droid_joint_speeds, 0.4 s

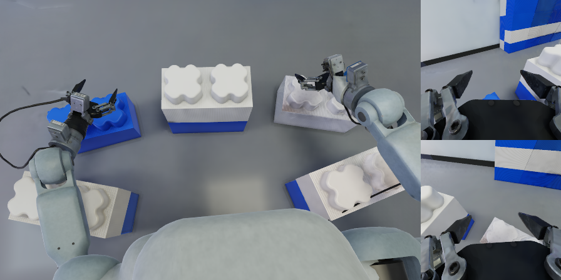R joints -69 25 22 108 60 -34 0, 532 -340 356, 73 23 -64, 33 -95 3, 101. L joints 77 -67 -50 -105 -12 19 35, 533 319 368, 90 -32 -30, -36 -93 -7, 101. Camera 109 18 1205, 25 -2 -97, -9 -100 0

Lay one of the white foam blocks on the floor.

[0.77, -0.30, -0.75, -0.54, -0.66, -0.05, -1.08, 0.00, -0.17, 0.48, 0.24, -0.03, 0.17, -0.14, 0.39, 0.00]
